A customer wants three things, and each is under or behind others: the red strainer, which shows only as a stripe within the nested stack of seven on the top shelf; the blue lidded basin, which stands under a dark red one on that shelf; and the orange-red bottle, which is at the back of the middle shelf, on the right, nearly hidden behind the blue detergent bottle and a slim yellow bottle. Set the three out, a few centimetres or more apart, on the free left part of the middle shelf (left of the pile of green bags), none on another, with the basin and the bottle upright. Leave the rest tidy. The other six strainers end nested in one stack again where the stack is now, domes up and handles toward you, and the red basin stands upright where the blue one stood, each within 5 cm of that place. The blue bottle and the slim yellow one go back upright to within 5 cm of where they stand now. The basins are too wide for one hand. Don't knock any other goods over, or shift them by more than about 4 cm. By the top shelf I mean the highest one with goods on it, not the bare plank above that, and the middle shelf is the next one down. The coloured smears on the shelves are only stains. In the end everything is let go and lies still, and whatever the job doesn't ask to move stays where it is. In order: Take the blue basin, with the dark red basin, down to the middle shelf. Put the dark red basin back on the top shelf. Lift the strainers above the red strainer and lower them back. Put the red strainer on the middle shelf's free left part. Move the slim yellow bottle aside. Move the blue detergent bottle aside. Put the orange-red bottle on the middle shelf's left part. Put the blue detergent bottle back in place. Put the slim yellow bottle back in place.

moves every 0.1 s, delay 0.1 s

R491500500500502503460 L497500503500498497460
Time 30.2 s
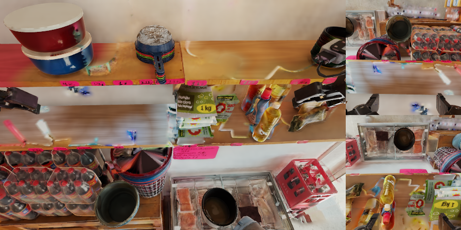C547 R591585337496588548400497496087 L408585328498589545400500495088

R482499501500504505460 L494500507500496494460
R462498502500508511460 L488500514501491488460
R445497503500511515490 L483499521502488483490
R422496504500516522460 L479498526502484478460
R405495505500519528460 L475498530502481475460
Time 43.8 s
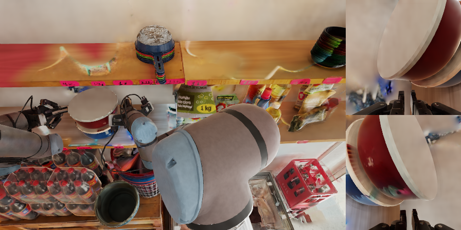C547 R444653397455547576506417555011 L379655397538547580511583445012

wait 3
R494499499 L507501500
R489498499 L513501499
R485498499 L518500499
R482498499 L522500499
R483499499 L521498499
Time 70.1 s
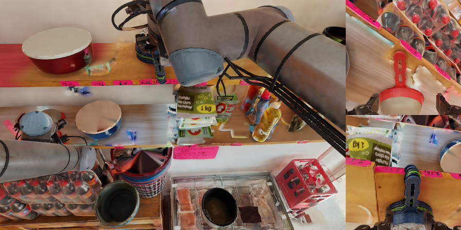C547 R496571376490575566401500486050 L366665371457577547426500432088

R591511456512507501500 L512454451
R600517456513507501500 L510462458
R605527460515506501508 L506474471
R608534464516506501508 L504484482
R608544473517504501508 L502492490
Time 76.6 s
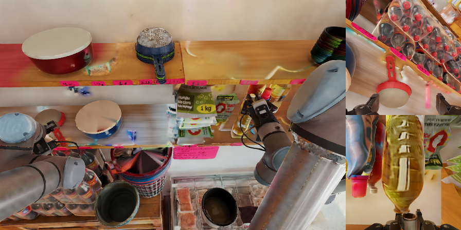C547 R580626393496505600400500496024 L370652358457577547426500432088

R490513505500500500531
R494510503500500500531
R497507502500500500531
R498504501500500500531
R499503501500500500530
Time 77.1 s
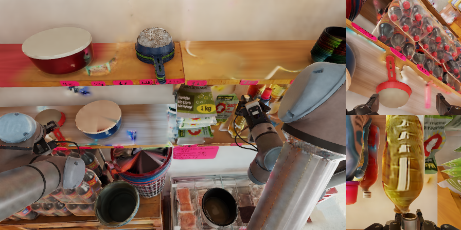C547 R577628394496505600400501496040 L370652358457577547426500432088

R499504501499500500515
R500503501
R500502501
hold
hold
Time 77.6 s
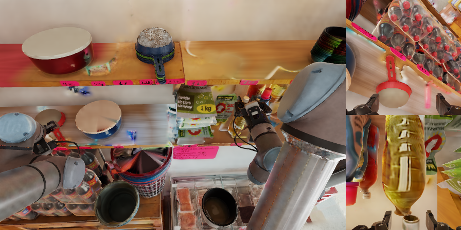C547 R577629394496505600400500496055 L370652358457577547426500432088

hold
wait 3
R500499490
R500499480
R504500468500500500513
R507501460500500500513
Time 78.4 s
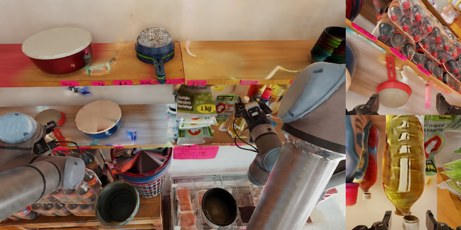C547 R577629391496506600400500496055 L370652358457577547426500432088

R520504464498500500513
R531507472496500500513
R550512483493500500507
R566517492490500500500
R572519503489500500500
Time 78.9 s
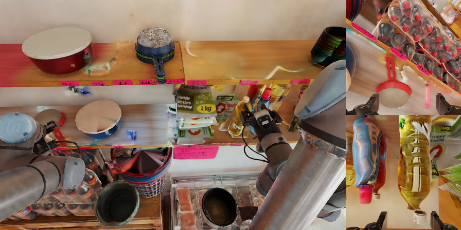C547 R587632383496510599400501496067 L370652358457577547426500432088

R574519512489500500500
R564515526491500500500
R553511538493500500500
R538507541496500500500
R525504541
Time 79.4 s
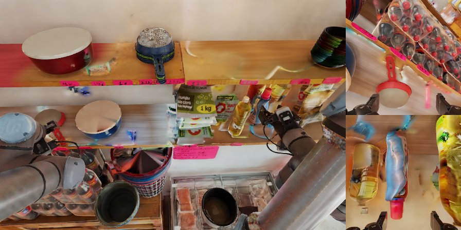C547 R606636390496519598400501496067 L370652358457577547426500432088

R515503530
R508502520
R504501511
R502501506
R500501503
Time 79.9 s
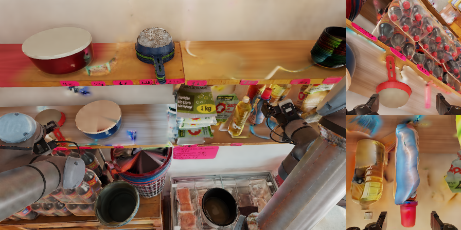C547 R609637397496520598400501496067 L370652358457577547426500432088

hold
hold
hold
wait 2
R500500508500500500494
R499500517500500500494
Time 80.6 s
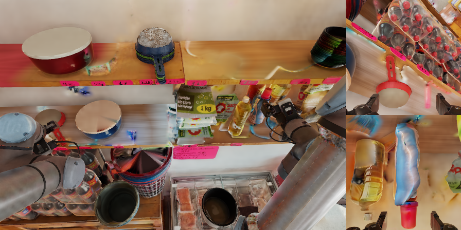C547 R609637398496520598400500496067 L370652358457577547426500432088

R498501530500500500494
R498501540
R498501541500500500460
R498500539500500500460
R498500529500500500460
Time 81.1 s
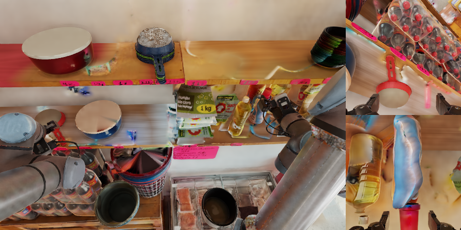C547 R609637409496520598400500496057 L370652358457577547426500432088

R499500519500500500460
R499500511500500500460
R500500506499500500460
R500497502499500500460
R500493500499500500460
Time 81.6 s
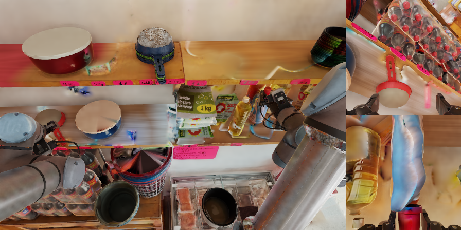C547 R608637412496521598400500496040 L370652358457577547426500432088

R500489498
R500486497
R500486498
R500489499
R501492499
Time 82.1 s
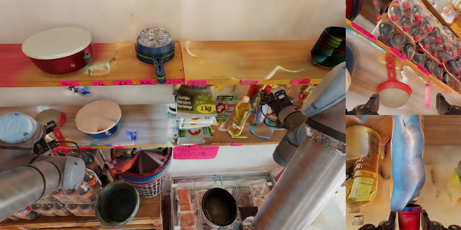C547 R608635412496522598400500496040 L370652358457577547426500432088

R500495500
R500496500
R500497500
R500498500
hold
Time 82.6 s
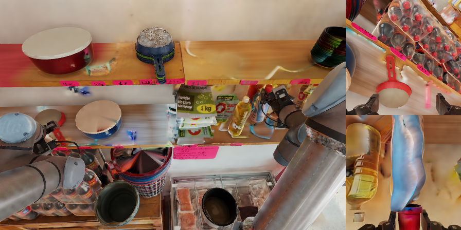C547 R608634412496521598400500496040 L370652358457577547426500432088

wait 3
R506500492
R511500483
R522500472
R530500463
R541500459
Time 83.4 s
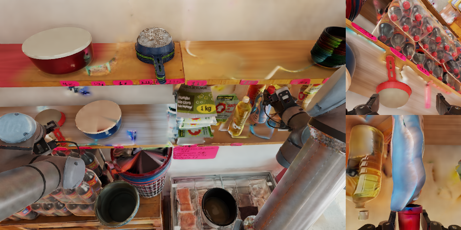C547 R612633407496521598400500496040 L370652358457577547426500432088

R548500459
R555500462
R560501466
R555503472
R548506478
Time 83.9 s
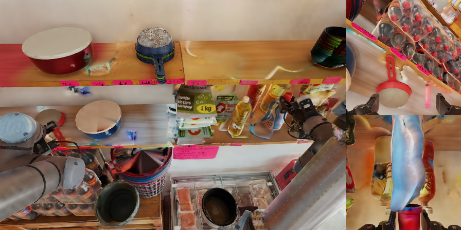C547 R629633395496521598400501496040 L370652358457577547426500432088

R534510485
R523515490
R513514495500500501525
R507511497500500501525
R503507499500500500525
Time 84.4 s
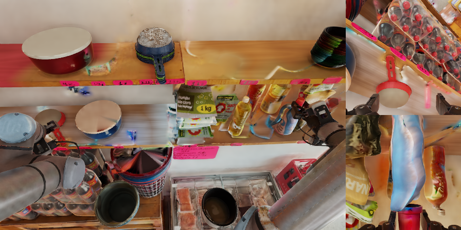C547 R636636393496521598400501496040 L370652358457577547426500432088

R502505500500500500525
R501503500500500500525
R501504500500500501511
R500503500
R500502500
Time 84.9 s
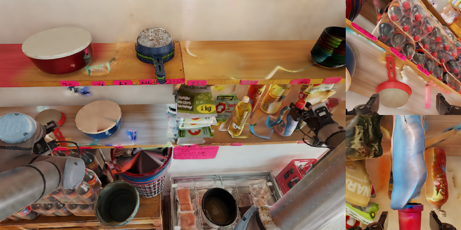C547 R636637392496520598400501496065 L370652358457577547426500432088

hold
hold
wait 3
R500498490
R500497480
R498495469500500500493
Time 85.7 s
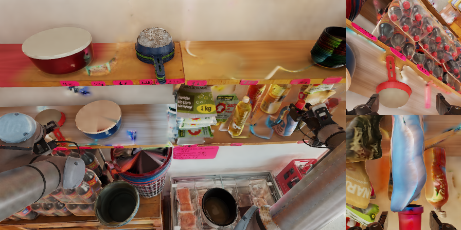C547 R636637391496520598400500496065 L370652358457577547426500432088

R495493460501500500493
R482491464503500500493
R471490471505500499490
R451488482508500499500
R435487490510500500500
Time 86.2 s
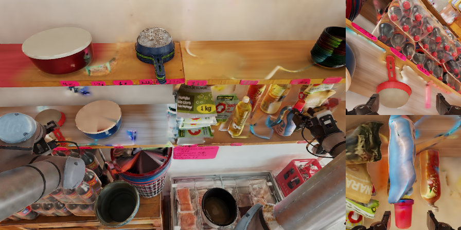C547 R632635382496518598400500496057 L370652358457577547426500432087

R431487503511500500500
R431489513511500501500
R444491530509500500500
R455493545507499500500
R468496564504499500500
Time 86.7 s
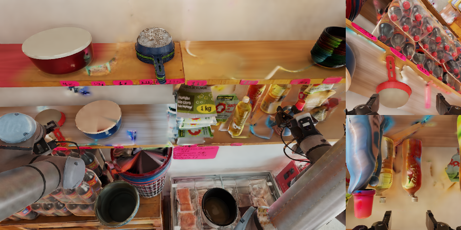C547 R612631387496507600400501496055 L370652358457577547426500432088

R477497579
R484499585
R487499587
R490500574
R492500560
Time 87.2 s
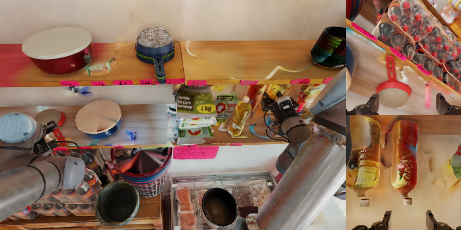C547 R607631410495506600400501495055 L370652358457577547426500432087

R494500540
R496501524
R498501513
R499501506
R499501503
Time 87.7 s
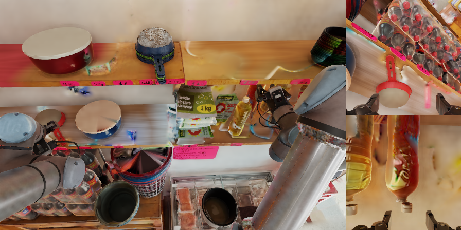C547 R606631418495506600400501495055 L370652358457577547426500432088

hold
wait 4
R500500507
R500499514
R500499526
R500499534
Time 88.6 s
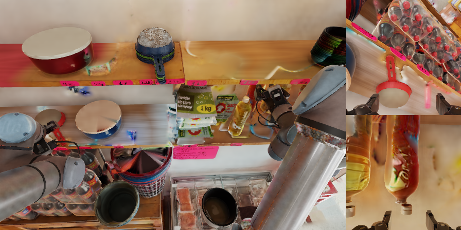C547 R606631420495506600400500495055 L370652358457577547426500432088

R500499541
R500499544
R499499540501500500460
R499499535501500500460
R499499524501500500460
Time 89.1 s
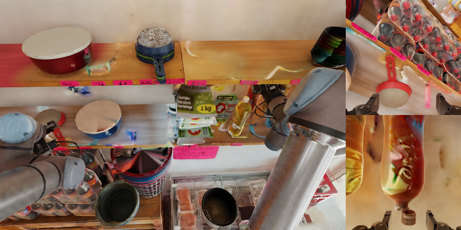C547 R606631433495505600400501495051 L370652358457577547426500432087

R500500515
R500500508500500500460
R500500504500500500468
R500496502500500500476
R500492501500500500476
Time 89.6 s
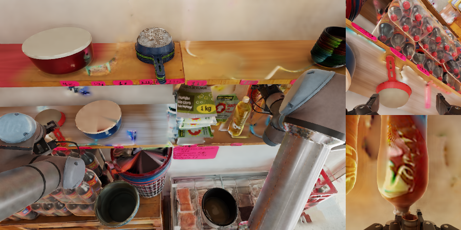C547 R605631436495505600400501495024 L370652358457577547426500432088

R500489501500500500476
R500485500
R500486500
R500487499
R500491499
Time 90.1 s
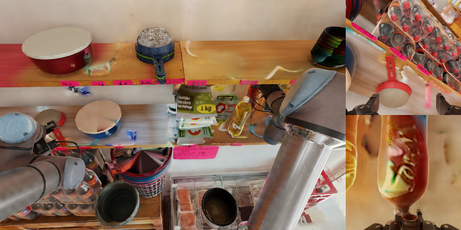C547 R606629436495506600400500495024 L370652358457577547426500432087

R500493499
R500495499
R500495499
R500496499
R500497499
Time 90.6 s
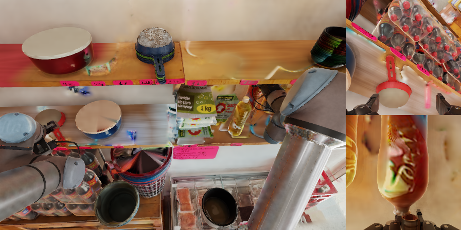C547 R605628436495505600400500495024 L370652358457577547426500432088

R500498500
hold
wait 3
R501500490
R501500480
R501500458
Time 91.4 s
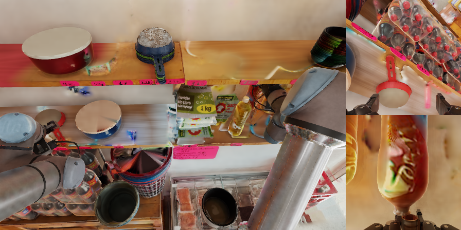C547 R606627434495505600400501495024 L370652358457577547426500432088

R501500440
R501500423
R501500411
R501499403
R501499399
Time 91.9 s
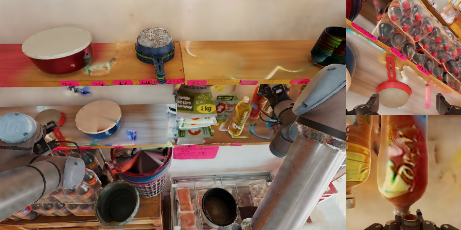C547 R607627412495505600400500495024 L370652358457577547426500432087

R500499397
R498499396
R489499398500498500490
R480499402500497500490
R463499414499493500490
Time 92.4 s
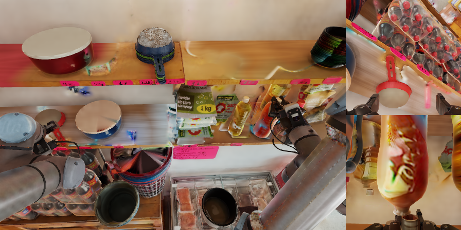C547 R607626384495505600400501495024 L370652358457577547426500432088

R448499425499491500490
R425499443499486500490
R407499457500483501490
R392499470500480501490
R383499479500478501490
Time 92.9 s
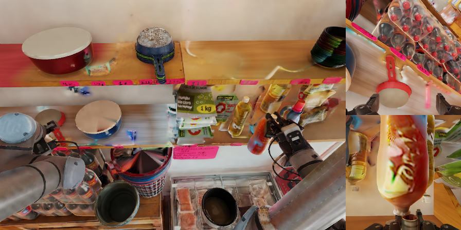C547 R584626364480505598402501480024 L370652358457577547426500432087

R377499485500478501490
R374500488499479501490
R374500490499482500490
R373501491499485500490
R373500491500489500490
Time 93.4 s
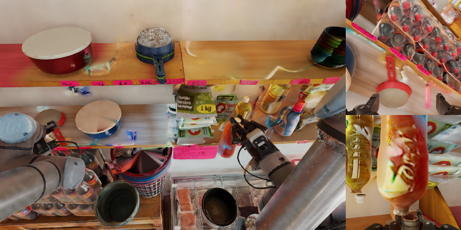C547 R547626360461505592408501460024 L370652358457577547426500432088

R374500492500492500490
R373500493500495501490
R373500493
R373500493
R373500493
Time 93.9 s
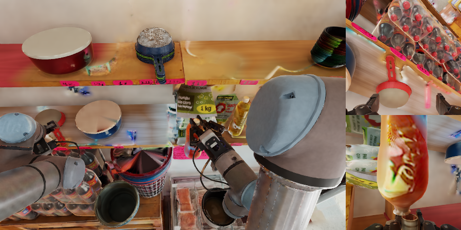C547 R513625359456505589410500456024 L370652358457577547426500432087

R379500497
R384501501
R400501515
R414502527
R434503548
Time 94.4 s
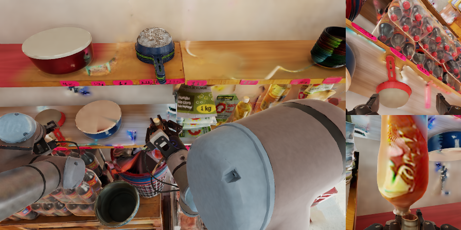C547 R480625360455504589411500455024 L370652358457577547426500432088

R450503566
R465504577
R476504584
R485506575
R490508565
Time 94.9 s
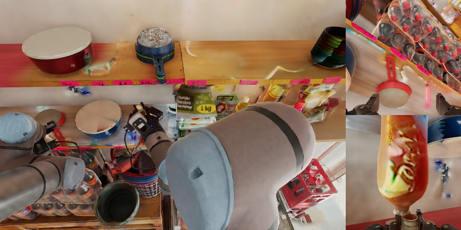C547 R466626383455504589411500455024 L370652358457577547426500432087

R494513546
R496517530
R498515517500500499531
R499513509500500499531
R499508504500500499531
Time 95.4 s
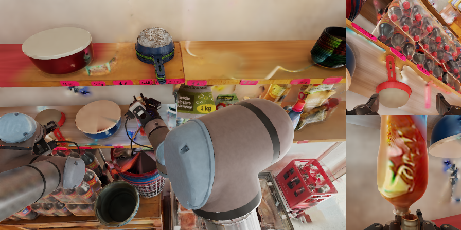C547 R465629392455505589411500455025 L370652358457577547426500432088

R500505502500500499531
R500504501499500500529
R500506500499500499514
R500505500
R500504500
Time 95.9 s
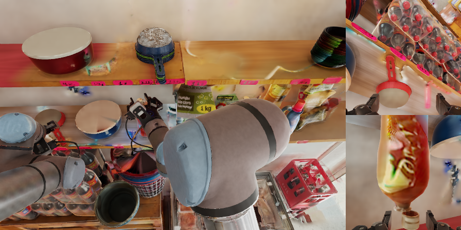C547 R465629392455505589411501455055 L370652358457577547426500432087

R500503500
hold
hold
hold
hold
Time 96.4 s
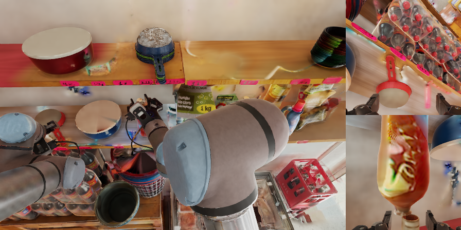C547 R465631392455506589411501455054 L370652358457577547426500432087

hold
R504498491
R508498483
R517498467
R525497454
R538497450500501501513
R549497450500502501513
R566497460500504501513
